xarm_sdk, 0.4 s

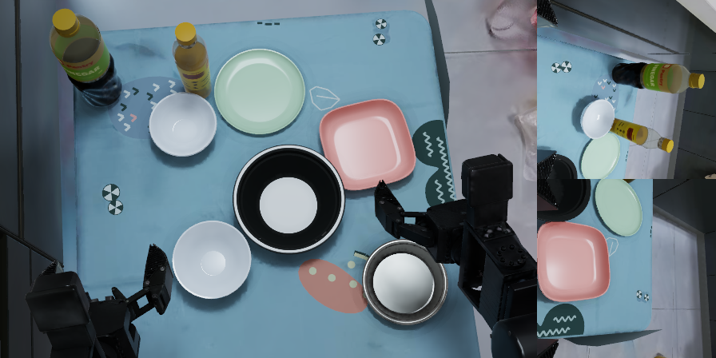R 427 -195 129, 74 19 -64, 15 -98 -12, 82. L 340 198 217, 79 -1 -61, 7 -99 11, 77. Camera 163 23 1158, 25 -2 -97, -9 -100 0
right.set_servo_cartesian([427.1, -195.3, 129.4, -169.6, -49.5, 1.0])
right.set_gripper_position(850)
left.set_servo_cartesian([339.5, 197.8, 217.4, 170.2, -51.6, 11.7])
left.set_gripper_position(798)

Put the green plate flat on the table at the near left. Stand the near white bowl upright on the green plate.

right.set_servo_cartesian([475.2, -164.7, 111.8, -163.6, -45.7, -2.3])
right.set_gripper_position(671)
left.set_servo_cartesian([320.5, 174.6, 182.4, 161.8, -49.9, 28.2])
left.set_gripper_position(680)
